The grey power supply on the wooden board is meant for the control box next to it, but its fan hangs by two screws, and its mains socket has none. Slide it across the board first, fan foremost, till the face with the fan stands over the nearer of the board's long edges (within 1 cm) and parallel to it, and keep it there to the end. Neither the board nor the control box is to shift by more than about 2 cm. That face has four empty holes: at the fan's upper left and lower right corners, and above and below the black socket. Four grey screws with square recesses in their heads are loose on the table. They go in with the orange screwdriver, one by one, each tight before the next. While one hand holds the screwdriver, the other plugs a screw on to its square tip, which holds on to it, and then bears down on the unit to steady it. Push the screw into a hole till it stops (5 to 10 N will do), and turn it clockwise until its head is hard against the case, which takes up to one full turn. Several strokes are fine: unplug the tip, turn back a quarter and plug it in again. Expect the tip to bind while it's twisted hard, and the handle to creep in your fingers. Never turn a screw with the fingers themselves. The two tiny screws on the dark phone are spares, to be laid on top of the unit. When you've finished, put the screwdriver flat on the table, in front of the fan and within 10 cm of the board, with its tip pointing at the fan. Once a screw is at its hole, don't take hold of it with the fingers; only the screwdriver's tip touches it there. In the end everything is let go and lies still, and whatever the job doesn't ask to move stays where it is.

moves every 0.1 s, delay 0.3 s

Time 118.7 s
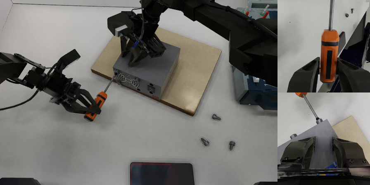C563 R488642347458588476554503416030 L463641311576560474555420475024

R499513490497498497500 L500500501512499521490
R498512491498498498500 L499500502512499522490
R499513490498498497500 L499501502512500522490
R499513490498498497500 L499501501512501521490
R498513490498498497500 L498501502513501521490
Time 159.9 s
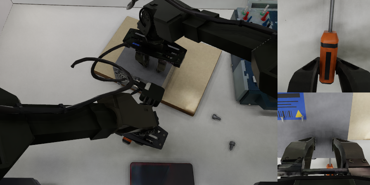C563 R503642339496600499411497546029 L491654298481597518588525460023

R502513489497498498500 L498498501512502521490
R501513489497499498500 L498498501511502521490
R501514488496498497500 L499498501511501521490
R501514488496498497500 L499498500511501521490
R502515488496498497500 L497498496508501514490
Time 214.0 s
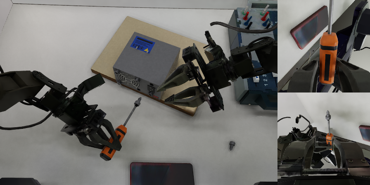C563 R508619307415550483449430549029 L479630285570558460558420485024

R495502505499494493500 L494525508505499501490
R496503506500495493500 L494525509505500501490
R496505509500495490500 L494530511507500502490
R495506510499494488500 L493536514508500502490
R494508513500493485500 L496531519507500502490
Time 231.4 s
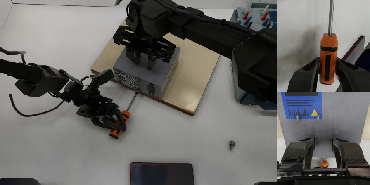C563 R497642341497600497411498545028 L479657305561574471567432470024

R499513491 L497499502512500520490
R499513491 L497499502512501520490
R498513492 L497499503512502520490
R499513491 L497499504513503521490
R499513491 L497499504512503521490
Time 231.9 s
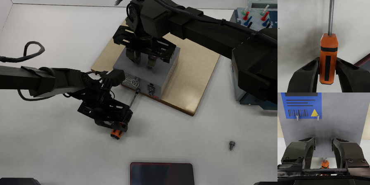C563 R497642341497600497411498545028 L481657304535592484585461464024

R499513491 L497499504512503520490
R498513492 L498498505512503520490
R498513492 L498499505511503520490
R499513491 L498499505511503521490
R499513491 L498500505511503521490
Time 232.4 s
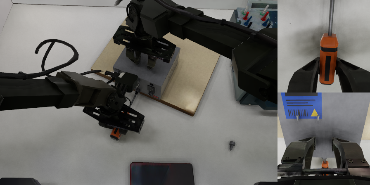C563 R497642341497600497411498545028 L482657303504600499592496460024

R499513491 L498500505511503521490
R498513492 L499499505511502521490
R498513492 L499499505511502521490
R499513491 L499499504511502521490
R499513491 L499498504511501521490
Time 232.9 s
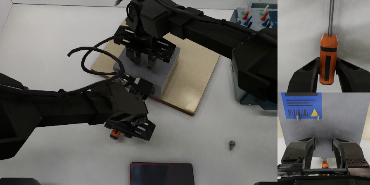C563 R497642341497600497411498545028 L482658303473595513587530461024

R499513491 L499498504511501521490
R499513491 L499498504511501521490
R499513491 L499498504511501521490
R499513491 L497498499507501513490
R498513492 L496498495504501506490
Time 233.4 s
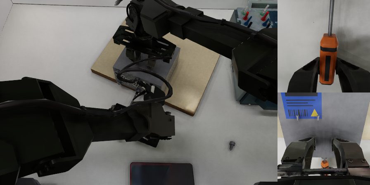C563 R497642341497600497411498545028 L483659303445579527572561467023

R499513491 L494499491
R499513491 L492499488
R499513491 L493499488497501494490
R498513492 L494499490494501486490
R499513491 L498497495492501481490
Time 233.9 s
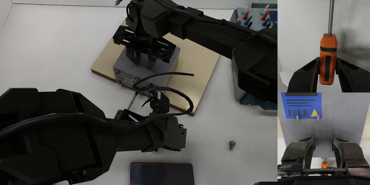C563 R497642341497600497411498545028 L482659301435569532563573472023

R499513491 L497497499491500480490
R499513491 L497498501491500480490
R499513491 L496498501491500480490
R499513491 L497498500491500479490
R498513492 L498499500491500479490
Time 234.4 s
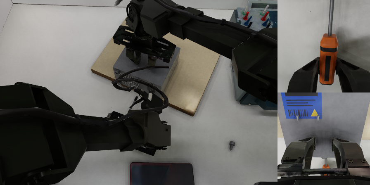C563 R497642341497600497411498545028 L481659298452584524577554464023

R499513491 L498500499491499479490
R499513491 L498499499491499480490
R499513491 L498499499490499480490
R499513491 L497500499490499480490
R499513491 L498500499491498479490
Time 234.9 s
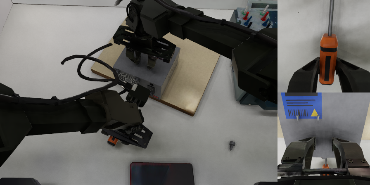C563 R497642341497600497411498545028 L481658299481598511588521458023

R499513491 L498500499491498479490
R499513491 L499500499491497479490
R499513491 L498500499490496480490
R499513491 L498500498490497480490
R499513491 L498501497489497480490
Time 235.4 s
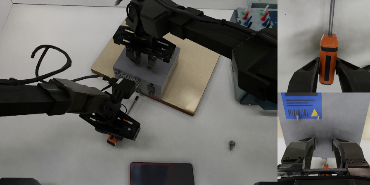C563 R497642341497600497411498545028 L480657299513599495589486456024

R499513491 L498502496489496481490
R499513491 L498502495488497481490
R499513491 L498503495488498480490
R499513491 L498502494488498480490
R499513491 L499501496488498480490
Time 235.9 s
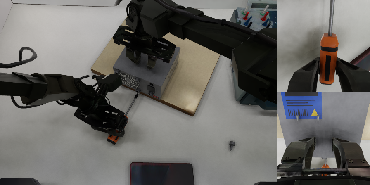C563 R497642341497600497411498545028 L479656301543589482579454460024

R499513491 L500501497489499480490
R499513491 L501500501493499487490
R499513491 L502500504497499494490
R499513491 L502500504
R499513491 L502501504
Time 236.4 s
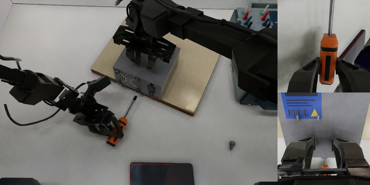C563 R497642341497600497411498545028 L477657300566568470562427472024

R499513491 L501501501
R499513491
R499513491 L500501498
R499513491 L500501498
R499513491 L500501498
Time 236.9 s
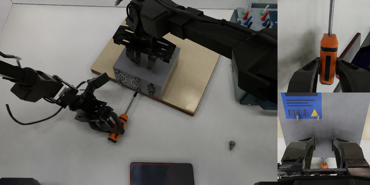C563 R497642341497600497411498545028 L478657302569566470560425473024

R499513491 L500501497
R499513491 L500501497
R499513491 L500500498
R499513491 L500500498
R499513491 L500500498
R499513491
R499513491
R499513491
R499513491 L499500499499501499490
R499513491 L498499500498502499490
R499513491 L498499501
R499513491 L498499502
R499513491 L499500502
R499513491 L500499502
R499513491 L499499502
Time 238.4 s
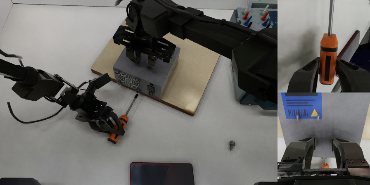C563 R497642341497600497411498545028 L478657302569565467559424473024

R499513491 L499499502
R499513491
R499513491
R499513491 L499499502
R499513491 L499499502
R499513491
R499513491
R499513491
R499513491
R499513491
R499513491
R499513491
R499513491
R499513491
R499513491 L500499501
R499513491
R499513491
R499513491
R499513491
R499513491
R499513491
R499513491
R499513491
R499513491
R499513491
R499513491
R498513491
R499513491
R499513491
R499513491 L500500501501500500490
R498513491 L501500502
R499513491 L501500502
R499513491 L501500502
R499513491 L502500503
R499513491 L502500504
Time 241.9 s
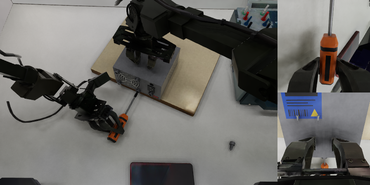C563 R497642341497600497411498545028 L478657303569565468559424473024

R499513491 L502500503
R499513491 L503501503
R499513491 L503501503
R499513491 L502501503
R499513491 L501501502
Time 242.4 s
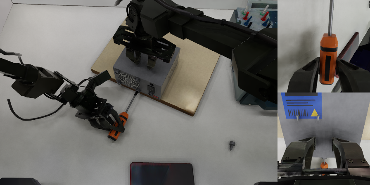C563 R497642341497600497411498545028 L478656304569565468559424473024

R499513491 L502501501
R499513491 L502501502
R499513491 L502501502
R499513491 L502501502
R499513491 L502501502
R499513491 L502501502
R498513491 L501501501
R499513491
R499513491
R499513491
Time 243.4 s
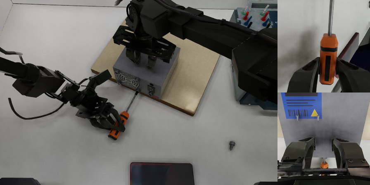C563 R497642341497600497411498545028 L478657304569565467559424473024

R499513491
R498513491
R499513491 L501501501
R498513491 L501501503500499499490
R499513491 L501501503
R498513491 L501500503
R499513491 L500501502503500508490
R499513491 L499501501507500515490
R499513491 L499500501510500520490
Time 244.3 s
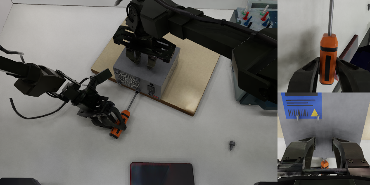C563 R497642341497600497411498545028 L479657305570564468559423473024

R499513491 L499500502511499521490
R498513491 L499499502511499522490
R499513491 L498499502512500522490
R498513491 L497499502513500521490
R498513491 L497500502513501521490
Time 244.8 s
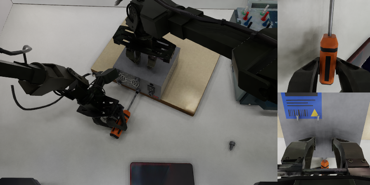C563 R497642341497600497411498545028 L480657305552581475574442467024

R498513491 L497500502513501521490
R498513491 L497499503512502521490
R498513491 L497498504512503522490
R498513491 L497498504513503522490
R498513491 L497499504513503522490
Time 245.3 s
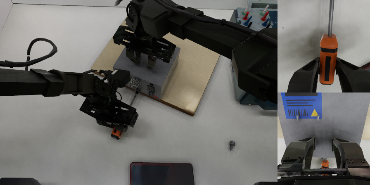C563 R497642341497600497411498545028 L482657304523597489589475462024

R498513491 L497500504512503522490
R499513491 L497500504512502522490
R498513491 L498499504512502521490
R498513491 L498499504512502521490
R498513491 L498499504512502522490
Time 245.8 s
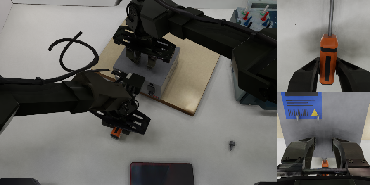C563 R497642341497600497411498545028 L482657304490599504591511460024

R498513491 L498499504512501522490
R498513491 L498499504512501522490
R499513491 L498499503512502522490
R498513491 L498499503512502522490
R499513491 L499499503509501515490
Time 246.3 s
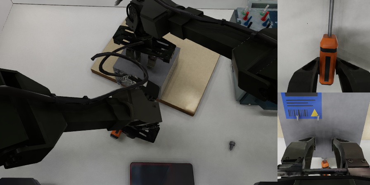C563 R497642341497600497411498545028 L483658303459589519581545463024

R498513491 L499498503505502508490
R499513491 L499498503503502503490
R498513491 L500499502503502502490
R498513491 L499499503503502501490
R498513491 L500499502503502501490
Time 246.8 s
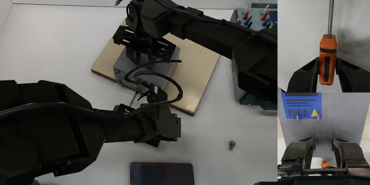C563 R497642341497600497411498545028 L483659303441576527570564468024

R498513491 L500498503503502501490
R499513491 L500498503503502501490
R498513491 L500498503503502501490
R498513491 L500499502503502501490
R499513491 L500499502503502501490
R499513491 L500499502503502501490
R499513491 L500499502503502501490
R499513491 L500498503503502501490
R499513491 L500499502502502501490
R498513491 L499499502
R498513491 L500498503
R499513491 L500499502499501495490
R498513491 L499500501496501490490
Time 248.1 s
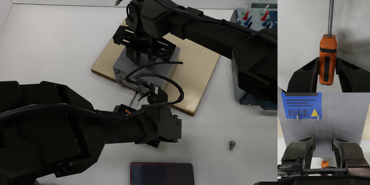C563 R497642341497600497411498545028 L483659303441576528569565469024

R498513491 L499499500495501487490
R498513491 L500498499495501487490
R499513491 L498498497497500492490
R498513491 L496498494498499496490
R500502494 L495497490
R502492497 L493497487
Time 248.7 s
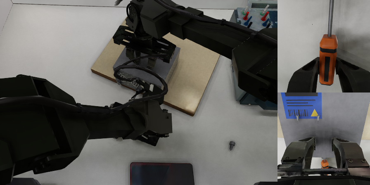C563 R497642341497600497411498545028 L483659304451584525576555465024

R503478498 L492498484
R503466499 L491498483
R500457504 L493498484
R512461502505500502500 L496489484496499495490
R526467498506501503500 L499479483492498491490
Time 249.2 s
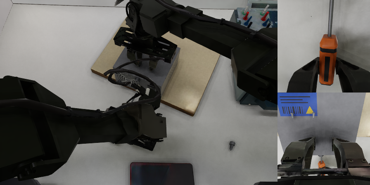C563 R498641339500600492411504545029 L481659300453585524577552464024

R533475496506501502500 L500476484491498489490
R538485494506502501500 L499477485491497488490
R539492491505501501500 L499477485490496488490
R539496488505501501500 L499476485489496488490
R539498486505501501500 L499476485489496488490
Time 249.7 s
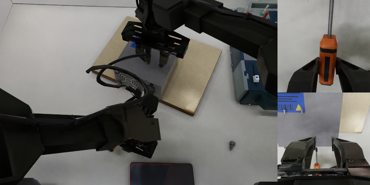C563 R506633336501600493410504543029 L481652293462591517582542460024

R538499484505501501500 L498476485489496488490
R537501483505501501500 L498476485490496488490
R536503481504501500500 L498477485490496489490
R535503480504501500500 L499477485489497488490
R534504479504501500500 L500477486489497488490
